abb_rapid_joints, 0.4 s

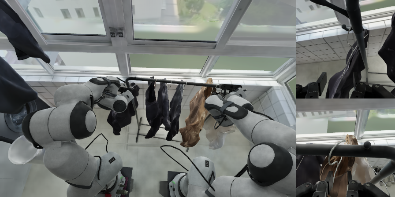R joints 81 -23 -102 -145 14 190 -46, 579 -430 1309, 69 0 -72, 1 -100 1, 30. L joints 48 16 -42 -140 120 163 -105, 537 248 1195, 57 18 -80, 3 -98 -19, 53. Camera -2 21 2218, 48 2 -88, 9 -100 2
T_ROB_R: MoveAbsJ [81.3,-23.4,-101.8,-145.4,14.1,190.4,-46.1], vmax, fine, tool0;
T_ROB_R: g_MoveTo 30.0;
T_ROB_L: MoveAbsJ [48.5,15.7,-42.1,-139.9,120.4,163.2,-105.3], vmax, fine, tool0;
T_ROB_L: g_MoveTo 52.7;

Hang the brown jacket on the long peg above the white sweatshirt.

T_ROB_R: g_MoveTo 29.4;
T_ROB_L: MoveAbsJ [48.5,16.2,-42.0,-139.6,120.3,163.1,-105.1], vmax, fine, tool0;
